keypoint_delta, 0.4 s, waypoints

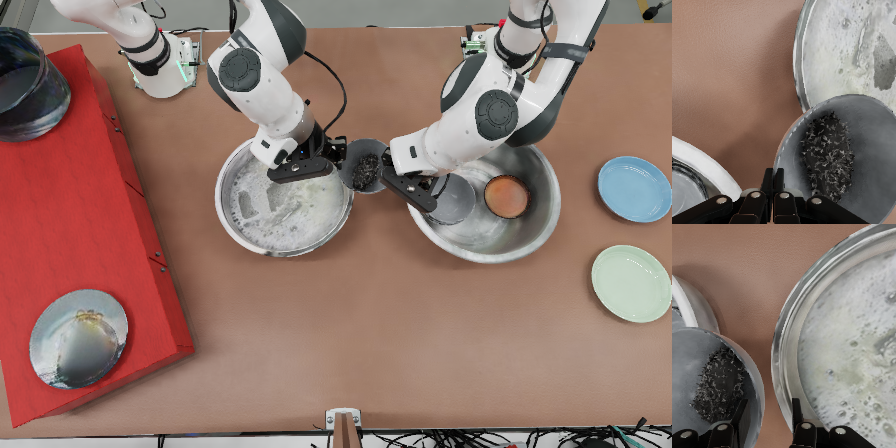R -18 803 417, 36 93 3, -93 36 -2, 36. L 123 812 386, -29 94 17, -80 -34 49, 5. Camera 1046, -1 95 33, 100 1 0

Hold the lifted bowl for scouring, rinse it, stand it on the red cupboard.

R510510497495502500503499500 L494505490503499502495497506
